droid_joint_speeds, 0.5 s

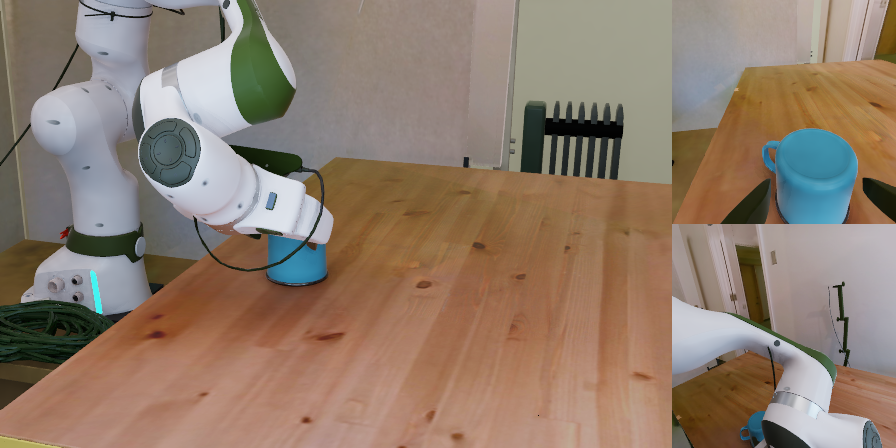R joints -14 14 -39 -120 43 81 -105, 374 -201 67, 10 83 -54, 99 -15 -4, 84. Camera 726 -1321 466, -23 92 -31, 97 24 0

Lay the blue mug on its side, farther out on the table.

[0.00, 0.01, 0.00, 0.02, 0.00, -0.02, 0.01, 0.00]
